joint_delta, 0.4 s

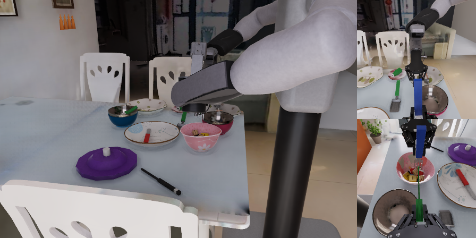R joints 67 68 -103 -105 48 -6 39, 317 -81 113, 0 84 -55, 100 0 0, 13. L joints -53 68 88 -106 -51 -12 -41, 316 50 161, 2 -94 -35, -100 -2 0, 15. Camera 218 936 431, 18 -92 -36, -98 -19 0

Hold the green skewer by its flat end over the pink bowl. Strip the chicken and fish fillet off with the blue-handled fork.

R545514503469457568549487 L500500500500500500500485
